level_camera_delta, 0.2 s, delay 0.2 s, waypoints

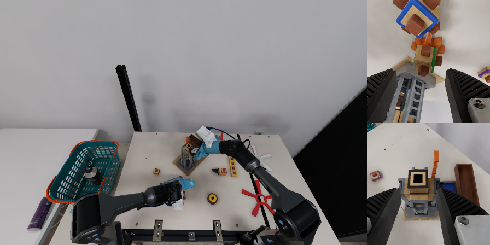R 76 632 449, -52 69 49, 68 0 73, 47. L 2 766 325, 10 86 49, -99 13 -1, 59. Camera 853, 2 71 70, 100 -3 0

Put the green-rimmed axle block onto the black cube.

R502504497498500500501 L500509502501503512501
